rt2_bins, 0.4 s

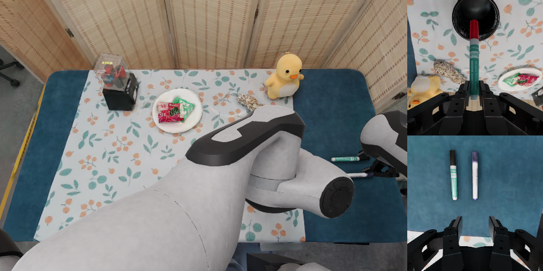R 360 -445 187, 0 0 -100, -100 -6 0, 40. L 387 -129 225, 57 15 -81, -25 97 0, 14. Camera 141 24 861, 40 2 -92, 3 -100 -1

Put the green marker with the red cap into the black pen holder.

0 128 128 128 128 128 128 136 120 126 95 128 128 128 254
